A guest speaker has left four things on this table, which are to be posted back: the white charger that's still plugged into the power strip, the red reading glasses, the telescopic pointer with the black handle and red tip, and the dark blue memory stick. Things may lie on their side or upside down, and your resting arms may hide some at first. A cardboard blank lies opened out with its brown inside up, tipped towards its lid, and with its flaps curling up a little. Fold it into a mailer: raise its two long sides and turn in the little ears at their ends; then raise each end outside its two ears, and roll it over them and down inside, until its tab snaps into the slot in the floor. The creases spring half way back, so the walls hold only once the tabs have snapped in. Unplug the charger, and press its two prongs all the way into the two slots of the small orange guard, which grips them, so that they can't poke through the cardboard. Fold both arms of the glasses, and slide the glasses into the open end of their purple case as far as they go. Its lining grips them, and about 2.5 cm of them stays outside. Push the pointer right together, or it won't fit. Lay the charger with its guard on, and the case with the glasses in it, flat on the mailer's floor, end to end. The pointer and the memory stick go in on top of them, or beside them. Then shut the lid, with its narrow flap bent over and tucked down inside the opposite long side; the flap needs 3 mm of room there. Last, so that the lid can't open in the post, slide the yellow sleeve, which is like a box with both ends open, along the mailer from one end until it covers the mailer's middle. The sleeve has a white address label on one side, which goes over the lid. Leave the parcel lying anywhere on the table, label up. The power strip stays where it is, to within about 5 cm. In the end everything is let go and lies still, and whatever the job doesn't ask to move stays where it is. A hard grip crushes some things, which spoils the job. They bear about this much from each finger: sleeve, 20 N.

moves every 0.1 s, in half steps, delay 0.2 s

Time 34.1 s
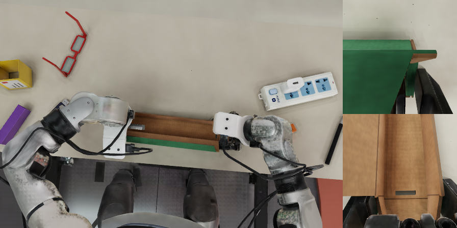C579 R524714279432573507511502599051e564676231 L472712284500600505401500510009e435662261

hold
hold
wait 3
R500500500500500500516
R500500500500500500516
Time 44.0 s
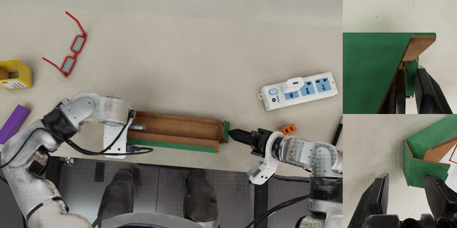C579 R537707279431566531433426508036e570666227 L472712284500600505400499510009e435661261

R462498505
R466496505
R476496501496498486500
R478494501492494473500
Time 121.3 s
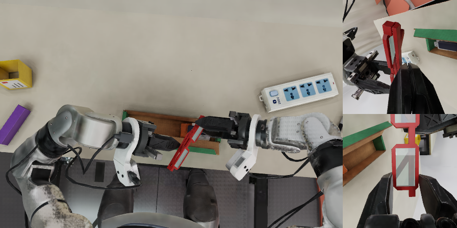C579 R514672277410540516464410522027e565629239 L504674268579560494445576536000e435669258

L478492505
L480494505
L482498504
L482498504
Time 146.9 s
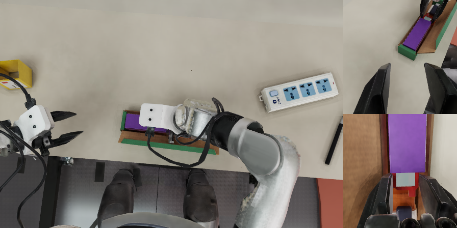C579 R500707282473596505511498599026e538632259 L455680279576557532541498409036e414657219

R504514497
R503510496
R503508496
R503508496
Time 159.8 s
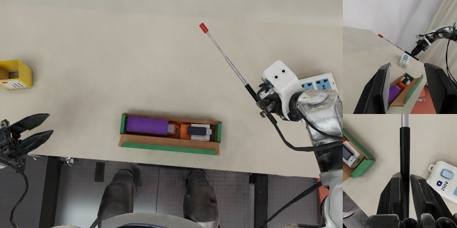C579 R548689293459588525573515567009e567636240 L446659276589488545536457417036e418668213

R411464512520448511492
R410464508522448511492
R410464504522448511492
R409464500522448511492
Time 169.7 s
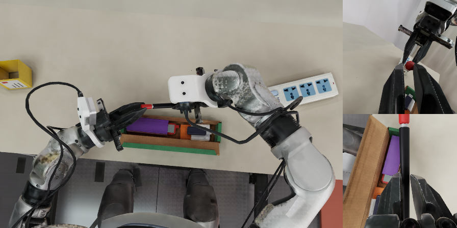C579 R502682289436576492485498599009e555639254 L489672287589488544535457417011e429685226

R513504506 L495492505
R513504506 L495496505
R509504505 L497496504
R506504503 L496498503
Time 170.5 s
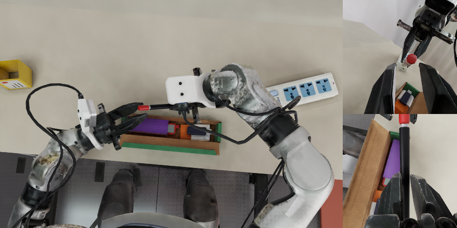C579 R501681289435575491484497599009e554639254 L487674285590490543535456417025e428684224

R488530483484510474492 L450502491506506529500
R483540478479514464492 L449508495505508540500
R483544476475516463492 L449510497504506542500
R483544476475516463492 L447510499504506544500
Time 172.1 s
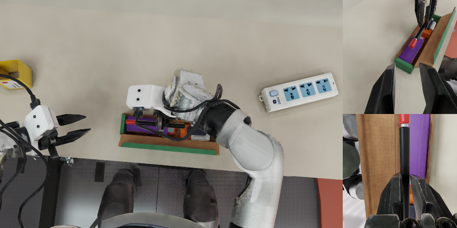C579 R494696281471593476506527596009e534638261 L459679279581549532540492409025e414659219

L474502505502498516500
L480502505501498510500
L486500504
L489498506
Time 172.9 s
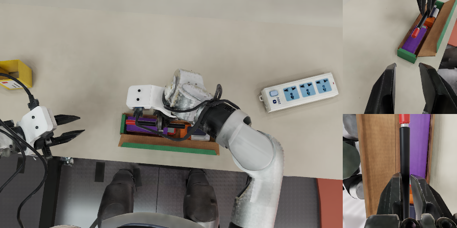C579 R494696281471593476506527596009e534638261 L456680279577556531539497408025e414657220

L494500503
hold
hold
hold
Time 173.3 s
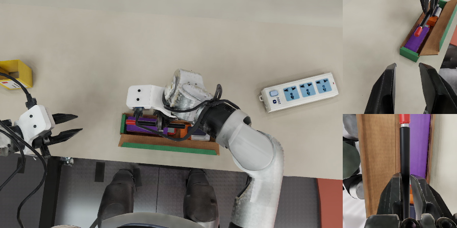C579 R494696281471593476506527596009e534638261 L455680279576557532540497408025e414656220

hold
R502514502
R503530504500502500492
R503538504
R503536504
R502530502
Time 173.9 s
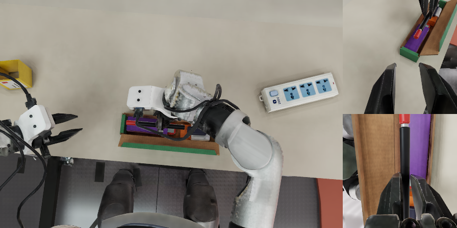C579 R494698281470592476507528596009e534639262 L455680279576557532540498408025e414656220

R503520504
R503516504
R502518502
R502520500
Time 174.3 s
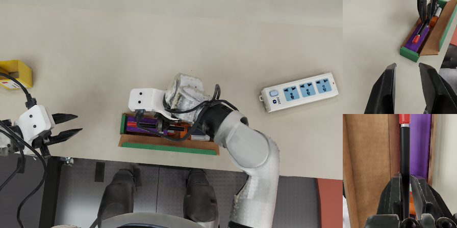C579 R494703281470592476508528596009e534642262 L455680279576557532540497408025e414656220

R502522502
R502520502
R502516502
R502508502
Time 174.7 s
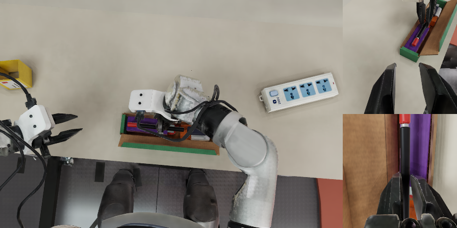C579 R494705281470592476508528596009e534644262 L455680279576557532540497408025e414656220

R502506502
R504506499
R502504500
R502504500
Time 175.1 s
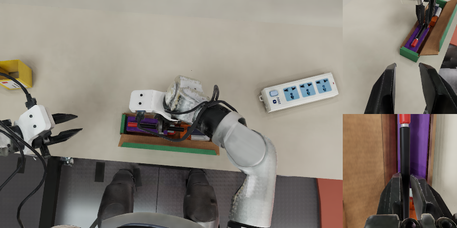C579 R494706281470592476508527596009e534644262 L455680279576557532540497408025e414656220

R502504500
hold
hold
hold
R500500500500500500514
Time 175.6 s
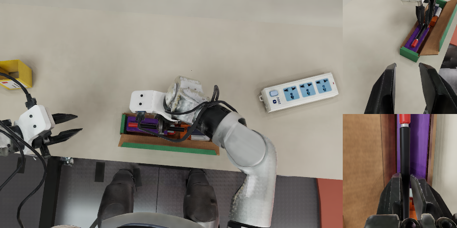C579 R494707281470592476507527596009e534645262 L455680279576557532540497408025e414656220

R502500500500500500508
hold
hold
hold
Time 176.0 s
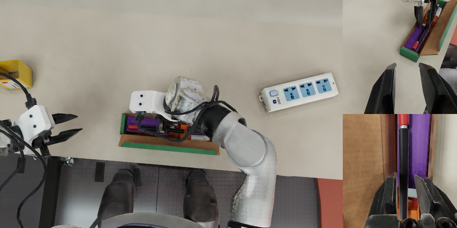C579 R494707281470592476507527596018e534645262 L455680279576557532540497408025e414656220

hold
hold
R482500502
R468500502
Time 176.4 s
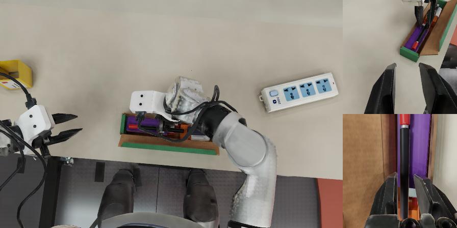C579 R494707281470592476507527596017e533645262 L455680279576557532540497408025e414656220

R462500505
R467496506
R474494505
R486502502
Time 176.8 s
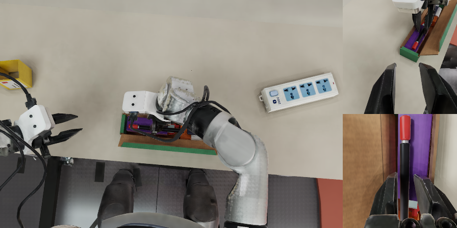C579 R490708281471593476507527596017e530646263 L455680279576557532540497408025e414656220

R490508499
R490510497
R493508491
R494508487
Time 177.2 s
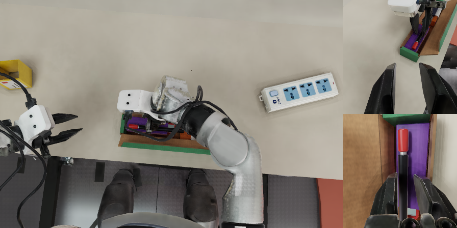C579 R488708282471593476508527596017e527646263 L455680279576557532540497408025e414656220

R493508481
R495508478
R495506480
R495506480
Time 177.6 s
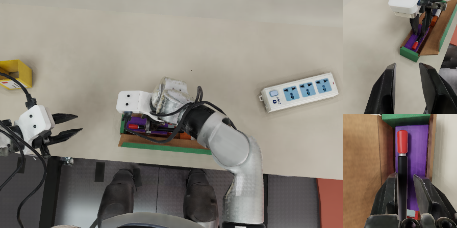C579 R488708282471593479508524597016e528646263 L455680279576557532540497408025e414656220

R496506482494500499500
R496508482494500499500
R496506482494500499500
R496506482492500501500
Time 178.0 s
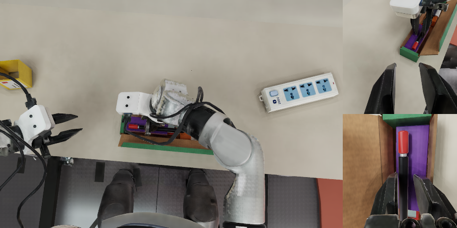C579 R487708282470593480508523597016e528646263 L455680279576557532540497408025e414656220

R496506482492498501500
R496506484492498501500
R498508484494498499500
R498508486
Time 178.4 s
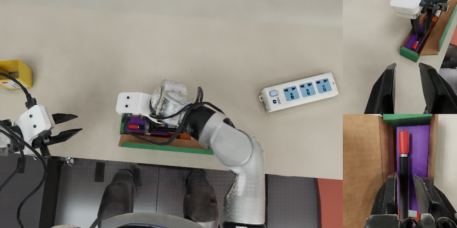C579 R487708281471593480508523597016e528646263 L455680279576557532540497408025e414656220

R498506488
R499506490
R496506488
R499506490
R499506490
R499506490
R499506490
R499506490
R499506490
R499506490
R499506490
R498506488
R500506484
R499506480
R499506478494500501500
R499506480494500499500
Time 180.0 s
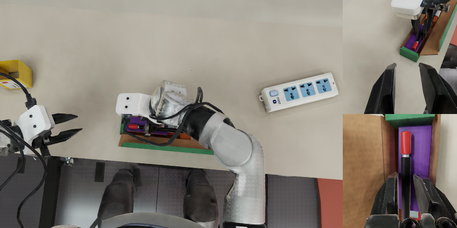C579 R487708281470593480508523597016e528646263 L455680279576557532540497408025e414656220

R500506484494500499500
R500506488
R501506490
R501506490
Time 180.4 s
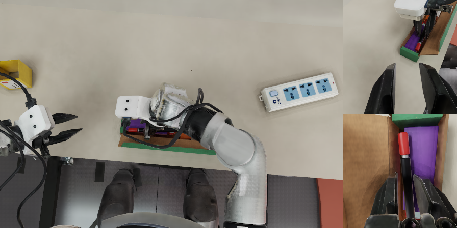C579 R487708280470593480508523597016e529646263 L455680279576557532540497408025e414656220

R501506490
R501506490
R501506490
R501506490
R501506490
R501506490
R501506490
R501506490
R501502494 L515524504500514500500
R502496500 L527548508500528500500
R522498499 L536568509500538500523
R545500502 L535580503496540501523
R553500503 L532580498494538503530
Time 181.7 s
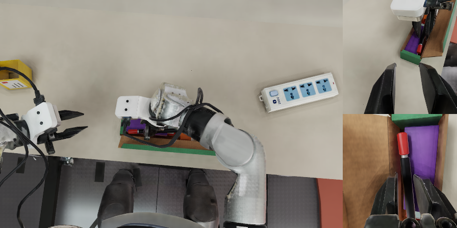C579 R487708279470593477508526596016e530646263 L458683281579556525530500405030e414657224

R547500504 L529574494492532503520
R539500505 L523564493492528503510
R525500505 L513540494496518503500
R513500506 L510530497498514502500
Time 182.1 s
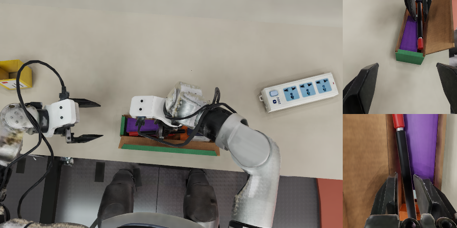C579 R495708278470592475508528596016e535645262 L464695282582556508510499401065e417664233

R507502507 L512524498498514502500
R507502507 L516520502500514500500
R507502507 L512518500500514500500
R507502507 L512516498500512500500
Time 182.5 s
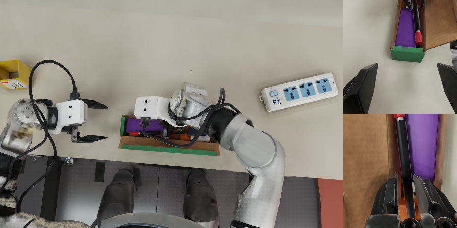C579 R497708278470592475507528596016e537645262 L466700282582557500502498400065e420668237

R507502507 L512514500500512500500
R505502505 L512514500500512500500e506498517
R505504505 L512512500502510500500e507496519
R505502505 L510506499500506498500
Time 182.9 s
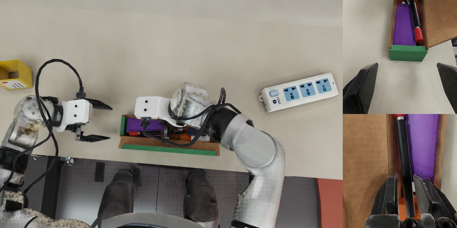C579 R497708278470592475507528596016e537645262 L467703283581558495495497400065e422670240

R503502504 L508500499
R503502504502500500484 L508494501
R502502502502500500484 L508494501
R500502498498500500491 L510494501
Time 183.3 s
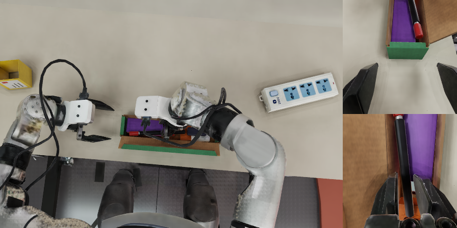C579 R497708279470592476507527596013e537645262 L467705282581558492493497400065e422670241

R500502498498500500491 L510494503
R500500498500500500491 L508494501
L504496501
hold
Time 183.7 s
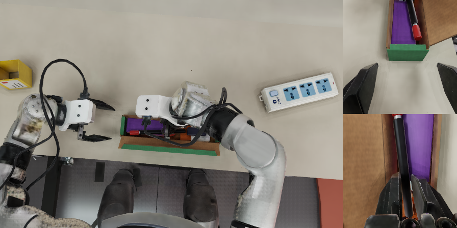C579 R497708279470592476507527596011e537645262 L468705282581558492492497400065e422670242

hold
hold
R500492500 L516510498
R500484502 L528518496
R500478502 L532524496
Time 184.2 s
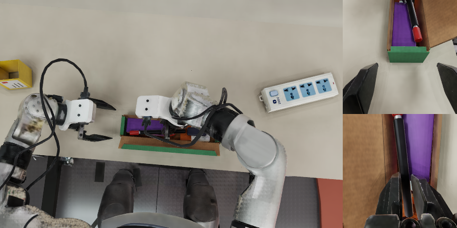C579 R497708279470593477507526596011e538645262 L468705282582557492492497400065e423670242

R496480503 L518518496
R490478503 L514516496
R488476504 L514514498
R488474504 L514516496500502502500
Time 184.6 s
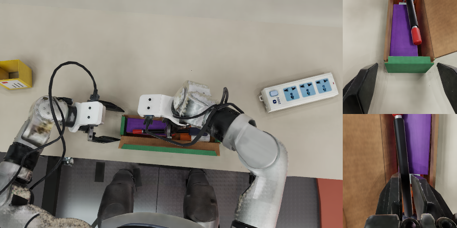C579 R499707279472593477509527596011e538644262 L473708282582556492492497400065e424672242

R488476504 L514514496
R488476504 L512512498
R486476504 L512512498
R486476504 L512512498
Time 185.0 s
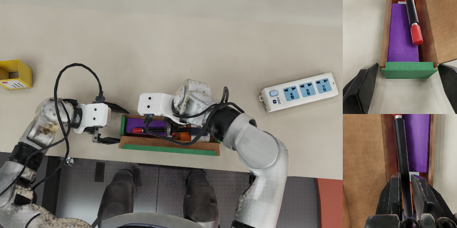C579 R499706280473593477509526596010e538643262 L476710281582556491491497400065e425673242

R486480504 L508510497
R486482504 L504506497
R486482504 L502504500
R486484502 L500504498
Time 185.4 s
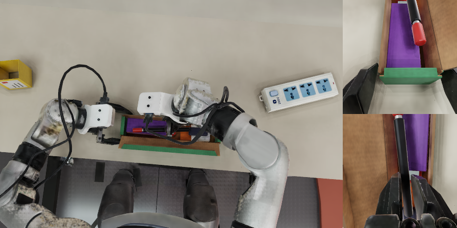C579 R499705280473593477509527596010e538642262 L477711281582556491491497400065e425674243

R486484502 L500504498500500500474
R488488502 L500504500500500500474
R492492501 L500504498500500500485
R494494501 L498502498500500502489
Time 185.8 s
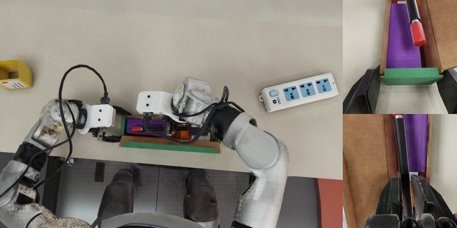C579 R499704280472593477509526596010e538642261 L478711281582556491491498400055e425674243

R498498500 L498502500500500502489
L498502498500500500489
hold
hold
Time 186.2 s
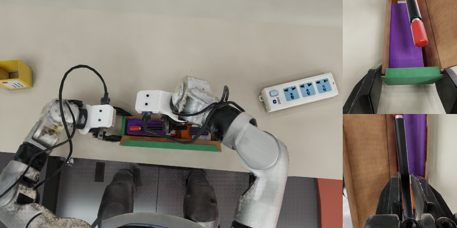C579 R498703280471593477508526596010e538641261 L478711281582556491491498400051e426674243

hold
hold
R508482511
R517464522
R524454531 L500496500512500502490
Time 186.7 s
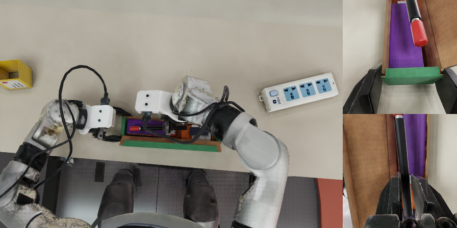C579 R498703280471593477508526596010e538641261 L478711281582556492491499400051e425674243

R526460531 L500490498523500503490
R521472523 L502486498524500501490
R516486514 L504478499533502502490
R511496507 L506472499542504500490
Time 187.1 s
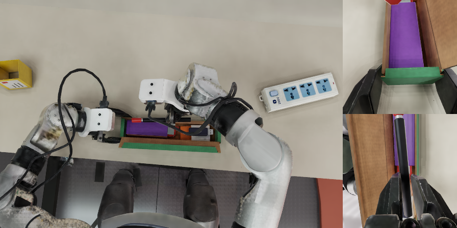C579 R500695284469592476507527596010e538637261 L477711280582557496492504400051e424674240

R509500505 L508468497551504501490
R507502505 L510468497549506502490
R507502505 L510474501536506501490
R504500503 L508476499532506500490
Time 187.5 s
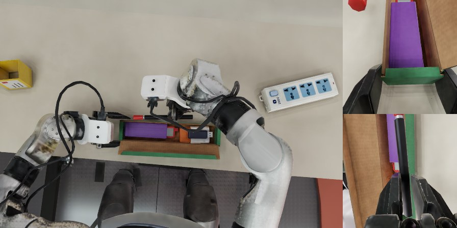C579 R501693285469592476507527596010e538637261 L477709279581559509492525404051e421672235

L508478497534504499490
L505478495532504500490
L508476497534506499490
L508476497536506501490
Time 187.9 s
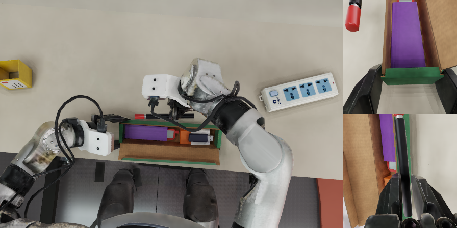C579 R502693286470592477508527596010e538637261 L477707279580557518490542410051e419670232

L508480497526504501490
L508484499516504500490
L506490501508502497490
L506492499
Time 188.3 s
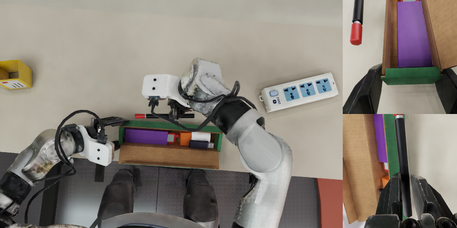C579 R502693286470593477508527596010e537637261 L477705278579555526488556418051e418669229

L504492499
L504492499
L504492499
L504494499
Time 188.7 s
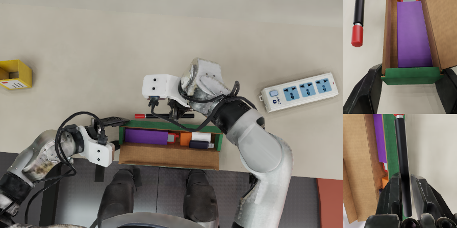C579 R502693286470593477508527596010e537637261 L477705278579555527488557419051e418669228

L504494499
L504496499
hold
hold
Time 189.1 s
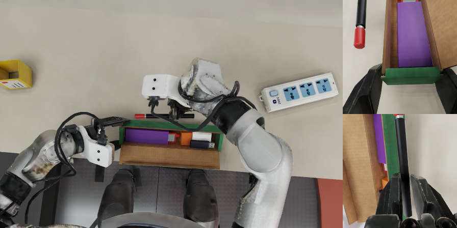C579 R502693286470593477508527596010e537637261 L478704278580554527488558420051e418669229

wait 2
L501506504484500498490
L499512508467498498490
L495522509453496498490
L493530505447496499490
L494530503449496499490
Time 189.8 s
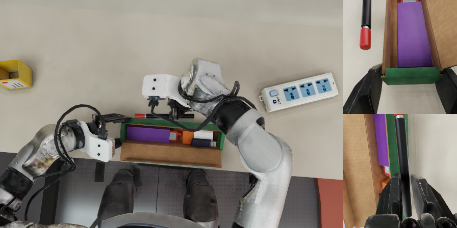C579 R502693286470593477508527596010e537637261 L478704279581555521488551415051e419669231

L494530503449496499490
R495508493500504500491 L494530501449496499490
R488516483500506500491 L494528503449498499490
R483520476498508502491 L494526499456498500490
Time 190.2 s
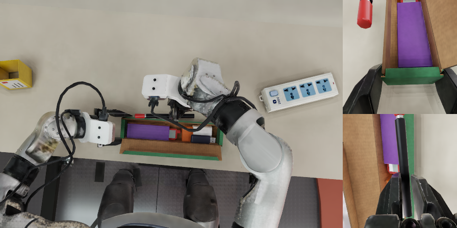C579 R502693286470593477508527596010e537637261 L478707280581558509490529405051e421671236

R483518476497508504491 L494520499466498501490
R485514480496508503491 L496516497474500501490
R490508485 L498510498484500500490
R490508487 L498506498492500499490
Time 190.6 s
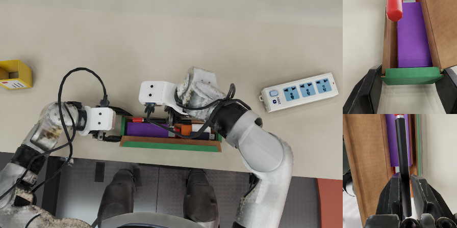C579 R500697283471593479512525596010e538637261 L478710281582557495492503400051e424674242

R488510485499502504491 L497504496
R488512485499504504491 L498504498
R487510482499504504491 L500502498
R490508485499504504491 L500504498
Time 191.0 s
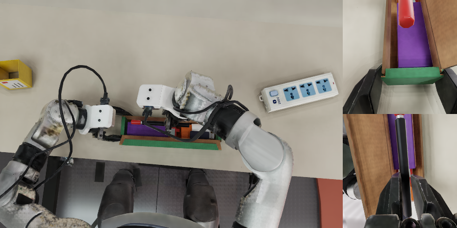C579 R499698282471593480514525596010e538638261 L478711281582556493492499400051e425674243

R492504489 L500504498
R495502495
R496500497
R496500497
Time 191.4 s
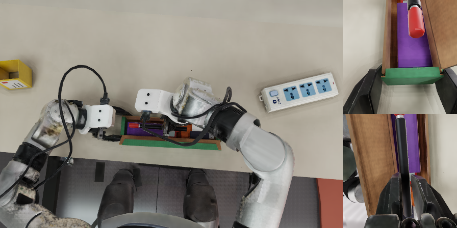C579 R498699280470593481515524596010e539639261 L478711281582556492492499400051e425674243

R497500496
R497500496
hold
hold
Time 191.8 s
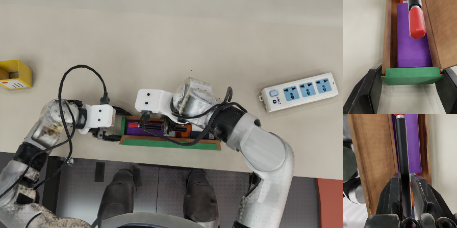C579 R498700280469593480515525596010e539639261 L478711281582556492491499400051e425674243

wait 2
R500512500498498500491
R500522498498496498491
R500518500
R504520501
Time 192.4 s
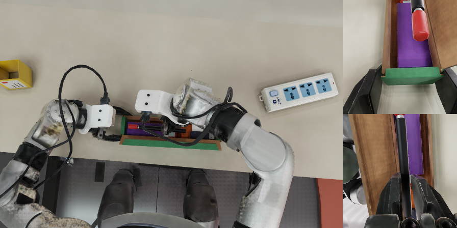C579 R497700279468592479515527595010e539640261 L478711281582556492491499400051e425674243

R504522501500496498491
R502524502
R503514504
R502514502
